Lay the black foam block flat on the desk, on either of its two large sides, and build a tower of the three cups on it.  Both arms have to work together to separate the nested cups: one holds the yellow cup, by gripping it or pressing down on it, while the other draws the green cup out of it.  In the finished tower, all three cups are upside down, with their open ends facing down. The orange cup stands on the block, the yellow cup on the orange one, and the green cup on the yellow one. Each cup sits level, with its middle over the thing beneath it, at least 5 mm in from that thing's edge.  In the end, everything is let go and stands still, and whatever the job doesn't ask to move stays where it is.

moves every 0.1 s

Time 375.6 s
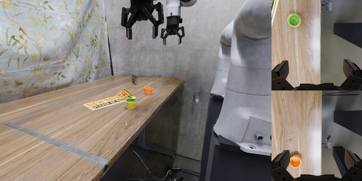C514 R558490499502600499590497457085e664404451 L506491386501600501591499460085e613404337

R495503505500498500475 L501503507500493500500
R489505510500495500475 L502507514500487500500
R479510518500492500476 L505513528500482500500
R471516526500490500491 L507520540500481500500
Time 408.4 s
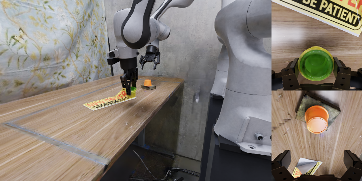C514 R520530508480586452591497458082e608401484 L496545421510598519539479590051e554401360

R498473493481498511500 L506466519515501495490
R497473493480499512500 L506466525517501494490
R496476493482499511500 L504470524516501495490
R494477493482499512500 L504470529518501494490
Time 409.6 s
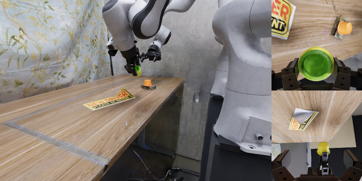C514 R519515501465545418591496459082e606405494 L503523446529574560529433568051e560399362

R489481488481500514500 L503478543523499492490e473507490
R488481487480501514500 L503477546525499491490e467510489
R488482488482501513500 L502480541523499493490
R487484487481501514500 L503481544523499493490
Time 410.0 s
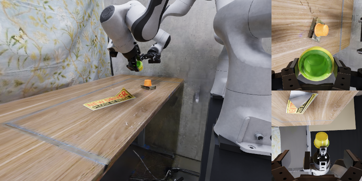C514 R517513497462528412591495460082e604409499 L505518456535560572523420555051e554401360

R486484486480501515500 L503480547525498492490
R487484488483501514500 L502481541522498493490
R487485488485501513500 L501481543523498492490
R487485489487502512500 L501481543523497492490
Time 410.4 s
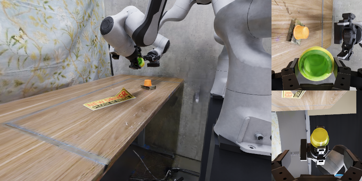C514 R515512492461511409592495460082e600413504 L507514466540543581516410540051e545405357

R487484489489502511500 L500481543522497493490
R489484493492502510500 L499485533518497495490
R490485495495502508500 L498486530517497496490
R491484497497502508500 L497486527516497496490
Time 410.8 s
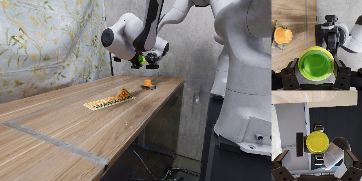C514 R514512489461504408592495461082e599415506 L509512474542529586510404527051e535410355

R491484497497502507500 L497486525516496496490
R492485497498502507500 L497486524515496496490
R492485497498502507500 L496488521514496497490
R493486498498502507500 L495488519512496498490
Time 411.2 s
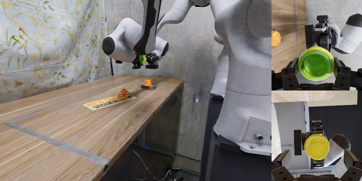C514 R513511488461504408592495461082e599415506 L510511479543519588506402518051e529415354

R493486498498502507500 L495489518514496497490
R493487497498503506500 L495488518516496496490
R493487497498503506500 L495489517518496495490
R493487497498503506500 L493491514515495496490
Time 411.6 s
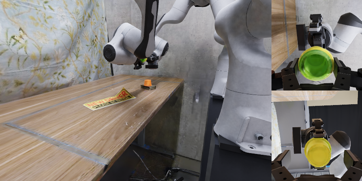C514 R513511488461503408592495461082e598415506 L512509481545508589502400508051e524419353

R494488498499502506500 L491493512511495497490
R495488498499502506500 L490493510508495499490
R495488498499502506500 L490491508506495500490e498502503
R495489498499502506500 L491490508505495501490e502498504
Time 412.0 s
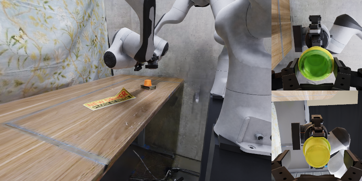C514 R512511488461503408592495461082e598415506 L511510482544502590498400503051e520423352

R495489498499502506500 L492490507504495502490
R495489498499502506500 L492491507504495502490
R495489499499502506500 L492491506504496502490
R495489499499502506500 L492491505503496502490
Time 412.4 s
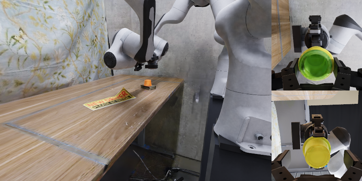C514 R512510488461503408592496461082e598415506 L511510483544502590498400503051e520423352

R496489499499502505500 L492491505503496502490
R497490500499502505500 L493491505503496502490
R497490500499502504500 L493491505503496502490
R498490500499502504500 L493491505503496502490
R498490500499502504500 L493491505503496502490
R498491500499502504500 L493491505503496502490
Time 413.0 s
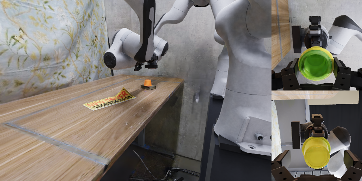C514 R512510487461502408592497461082e598415506 L511509483543501590498400502051e520423352

R498491500499502504500 L494492505503496502490
R498491500499502504500 L496494503502497502490
R498491500499502504500 L498496501
R498491500499502504500 L499498500
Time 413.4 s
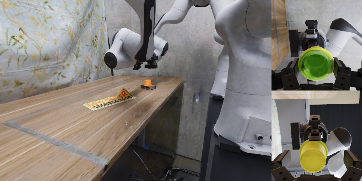C514 R511510488460502408592498460082e598415506 L509508484541499591499400500051e520423353

R499491499499501503500 L500498499
R501493499 L500498499
R502495500 L500498499
R502496500 L500498499
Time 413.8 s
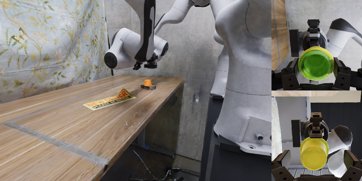C514 R511509487460500409591499460082e599415506 L509508484541499591499400499051e520423353

R502496500 L500498499
R501497500
R501497499
R501497499 L502500499
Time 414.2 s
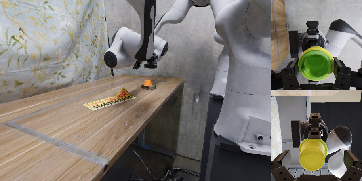C514 R511508488460500409591499460082e599415506 L509507484540499591500400499051e521422353

R501497499 L502501499
R501497500 L503502499
R502497500 L502502498
R502497500 L502502498
R499498501 L502502498
R496498502 L501502498
R496498502 L501502498
R497499502 L501501498
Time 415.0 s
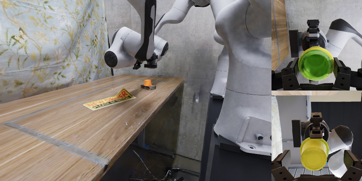C514 R511508488459500409591499459082e599415506 L509507484541500591500400500051e521422353

R497499502
R497499502
R497499502
R497499502
R497499502500500500460
R498499502500500500460
R498500501500500500460
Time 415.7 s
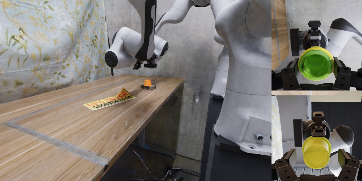C514 R510508488459500409591500459058e599415506 L510508484541500591500400500051e521422353

R499501501500500500460
R499501500500500500460
R500501500500500500460
R500501500500500500461 L499500500500500500517
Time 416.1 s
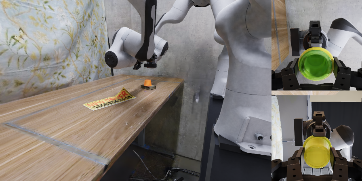C514 R510508488459500409591500459039e599415506 L510508484541500591500400500051e521422353

R500501500500500500461 L499500500500500500517
R500501500500500500461 L499500500500500500517
L499500500500500500511
L495500493
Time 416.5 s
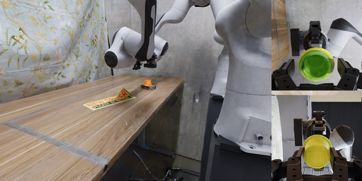C514 R510508488459500409591500459039e599415506 L509508484540500591500400500067e521422353

L492500487
L493500488
L493501485
L495501485
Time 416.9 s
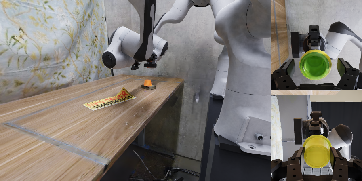C514 R510508488459500409591500459039e599415506 L506507481538499592500400499067e522422351

L497502485499503500500
L498502485499503501500
L500503487499504501500
L501503488498504501500
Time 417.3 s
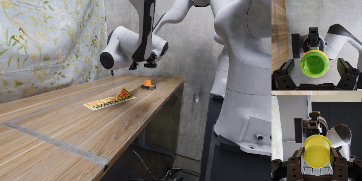C514 R510508488459500409591500459039e599415506 L503507478537498593500400498067e522421350

L501503488498505500500
L501503488498505500500
L502503489498505500500
L503503492498504500500
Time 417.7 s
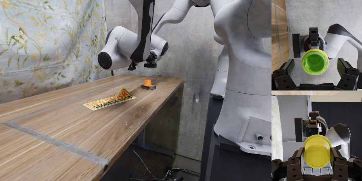C514 R510508488459500409591500459039e599415506 L502507475537499593501400498067e523421349

L505502494498504499500
L506502496498505499500
L506502496498505500500
L506502497498505500500
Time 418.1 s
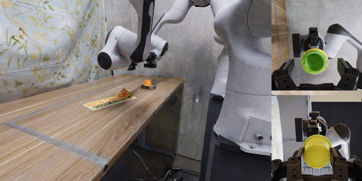C514 R510508488459500409591500459039e599415506 L502507475537498593500400498067e523421349

L505502497498504500500
L505502497498504499500
L505503497498504499500
L505503497498504499500
L505503497498504499500
L505503497498504499500
L505502497498504499500
L504502497498504500500
L502501498
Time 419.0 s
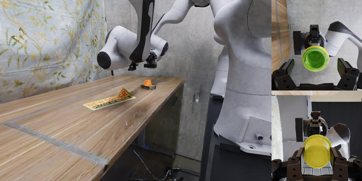C514 R510508488459500409591500459039e599415506 L503508474539499592500400499067e523421349

hold
hold
hold
hold
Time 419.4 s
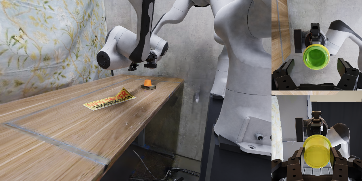C514 R510508488459500409591500459039e599415506 L504508474540500591500400500067e523420348

hold
L498499501
L501499505500500500460
L503500508501500500460
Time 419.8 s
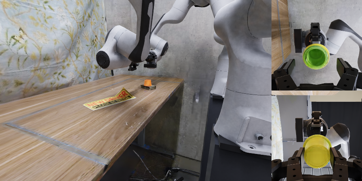C514 R510508488459500409591500459039e599415506 L504508474541500591500400500057e523420348

L504500508501500500460
L505500511501500500460
L506501512501499500466
L506501514501499500476
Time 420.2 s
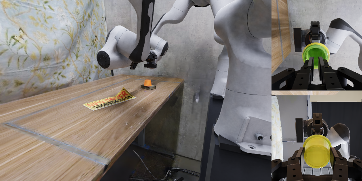C514 R510508488459500409591500459039e599415506 L505508475542500591500400500005e523420349

L505501514501499500491
L504502514
L502502513
L500502512
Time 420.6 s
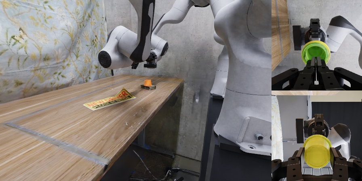C514 R510508488459500409591500459039e599415506 L507508476543500590500400500001e523420350

L498502511500497500499
L498502510500497500499
L497502510500497500499
L498502510500497499499
L498502510500497499499
L498502510500497499499
L498502510500497499499
L498502510500497499499
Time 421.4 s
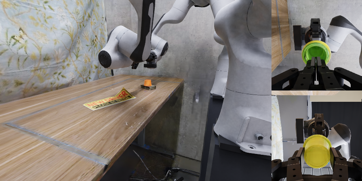C514 R510508488459500409591500459039e599415506 L507508476543501590501400501001e523420350

L498501510501497499499
L498500508501497499499
L498500505
L497501503
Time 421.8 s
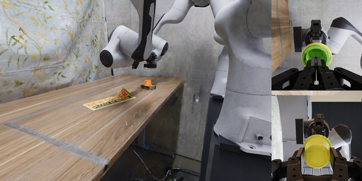C514 R510508488459500409591500459039e599415506 L507508478542502591500400502001e523420351

L497501502
L497501502
L497501502
L497501502
L498501501
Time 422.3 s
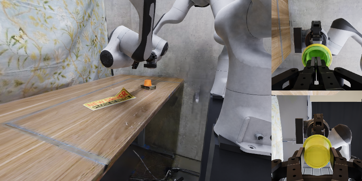C514 R510508488459500409591500459039e599415506 L506508478541501591500400502001e523421351

L498500501
hold
hold
L501500502
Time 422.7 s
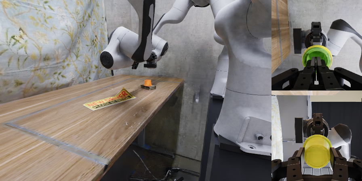C514 R510508488459500409591500459039e599415506 L506508478541500591499400501001e522421351

L502500504
L503500506
L504500507
L504500508
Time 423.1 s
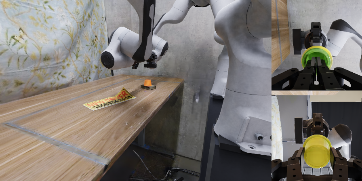C514 R510508488459500409591500459039e599415506 L507508480540500591499400501001e522422351

L504500508
L504500508
L504501508
L503501507
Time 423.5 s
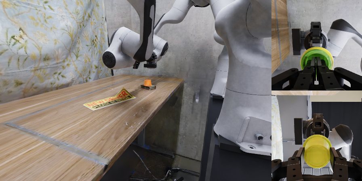C514 R510508488459500409591500459039e599415506 L508508482541500591499400501001e521422352

L503501507
L503500507
L504500508
L505500509
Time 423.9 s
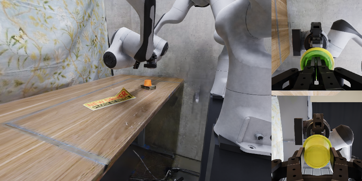C514 R510508489459500409591500459039e599415506 L508508483540500592499400501001e521422353

L506500510
R500499497 L506499509
R500499497 L506499508
R500499496 L500500500500500500499
R500499496
R500499496
R500499496
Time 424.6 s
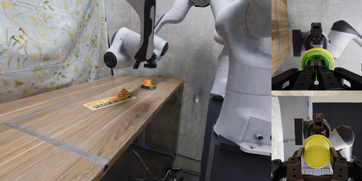C514 R510508489458500409591500458039e599415506 L508509484540500592499400501001e521423353

R500499496 L500500500500500500540
R500499496 L500500500500500500540
R500499496 L501500500500500500540
R500499496 L501500501500500500540
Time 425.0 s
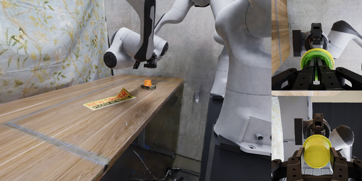C514 R510508489458500409591500458039e599415506 L508509484540500592499400501004e521423353

R500499497 L501500501500500500540
R500499497 L501500501500500500540
R500499497 L501500501500500500540
R500499497 L501500501500500500540
R500499497 L501500501500500500540
R500499497 L501500501500500500540
R500499497 L501500501500500500540
R500499497 L501500501500500500540
R500499497 L501500501500500500540
R500499497 L501500501500500500540
R500499497 L501500501500500500540
R500499497 L501500501500500500540
R500499497 L501500501500500500540
R500499497 L501500501500500500540
R500499497 L500500498500500500540
R500499497 L499500495500500500540
R500499497 L496500489500500500540
R500499497 L494500483500500500540
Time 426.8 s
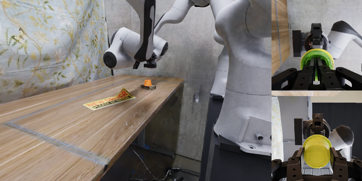C514 R509508489459500409591500459039e599415506 L507508483539500592499400501004e521423352

R501499498 L491500476500501500540
R502499499 L489500470500501500540
R503500501 L488501469499501501540
R504500504 L488502469499501501540
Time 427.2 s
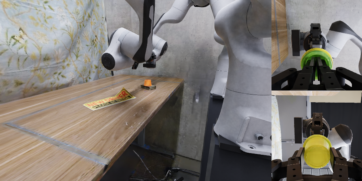C514 R509508487460500408592501460039e598415506 L505508479539498592498400499004e521423350

R504500505 L489502470498501501540
R504500505 L491501473498502502540
R504500504 L494501475497502502540
R504500504 L497501477497503502540
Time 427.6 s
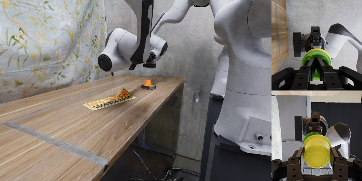C514 R509508487460500409591501460039e598415506 L502508475537498593498400498009e521423347

R504500504 L499500477497503501540
R504500505 L501500477497504501539
R504500504 L500501478497503501533
R504500504 L502501480496504501531
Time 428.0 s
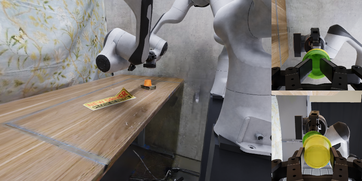C514 R509508487460500409591500460039e598415506 L500509473536497593498400498020e521423346

R503500504 L504500482496504501530
R502501504 L507499485496505501530
R502501505 L509499486497505501530
R501500505 L509499487497505501530
R501500505 L509499487497505501530
R501500506 L509499487497505501530
R501500506 L509499487497505501530
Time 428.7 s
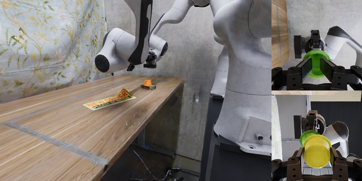C514 R510508487460499408592500460039e598415506 L499509472536497593498400498020e521422346

R501500506 L509499487497505501530
R501500506 L508499488497504501530
R501500506 L506500490497503501530
R501500505 L505500493498501501530
